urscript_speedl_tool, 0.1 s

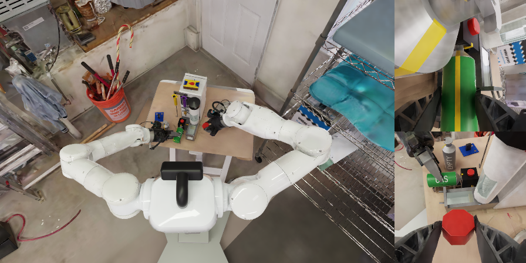R 48 1032 557, -53 82 21, 36 0 93, 35. L -108 1157 559, 83 50 23, 54 -83 -15, 40. Camera 1199, 0 89 45, 100 0 0

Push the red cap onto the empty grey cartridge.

speedl(in_tool([0.000, 0.000, 0.000, 0.00, 0.00, 0.00]), a=5) # right
rq_move(255) # right
speedl(in_tool([-0.006, 0.001, 0.002, 0.03, -0.01, 0.01]), a=5) # left
rq_move(255) # left
